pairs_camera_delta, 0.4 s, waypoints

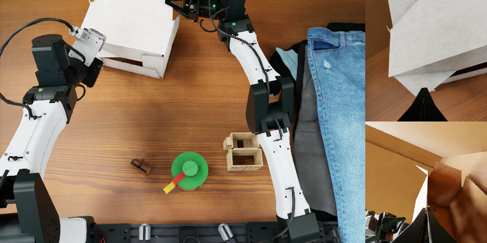R -38 -333 857, -98 -17 6, 6 -3 100, 2. L -234 -176 787, 14 -57 81, 86 47 18, 0. Camera 866, 2 -32 -95

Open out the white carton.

R: position x=-2 y=+3 z=+1 rotation rx=-0.3 ry=-0.4 rz=-1.1 grip=-2 | L: position x=+1 y=-5 z=+1 rotation rx=+0.8 ry=+2.2 rz=-1.4
